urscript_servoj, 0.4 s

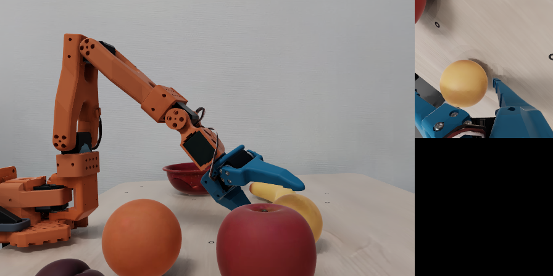R joints 9 8 35 9 -37, 268 -52 28, 61 -11 -79, -49 73 -48, 82. Camera 225 -461 138, -6 100 -3, 100 6 -5
servoj([0.1579, 0.1397, 0.6175, 0.1599, -0.6529])
rq_move(75)

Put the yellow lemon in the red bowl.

servoj([0.1603, 0.2666, 0.5134, 0.1307, -0.6611])
rq_move(135)
